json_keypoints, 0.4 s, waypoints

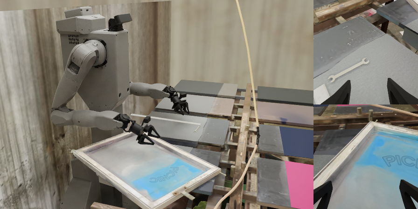R 445 -242 115, 92 0 -38, 0 -100 -2, 89. L 490 230 106, 71 -52 -48, -59 -81 1, 48. Camera 980 -1645 873, -33 88 -34, 94 35 0
{"right": {"points": [334.2, -242.6, 161.0, 445.2, -187.5, 116.1, 444.9, -296.7, 114.1]}, "left": {"points": [405.4, 292.2, 163.0, 470.6, 202.5, 106.0, 510.3, 257.2, 105.4]}}

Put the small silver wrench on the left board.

{"left": {"points": [485.7, 309.1, 168.5, 500.0, 215.7, 86.9, 559.8, 249.5, 87.7]}}
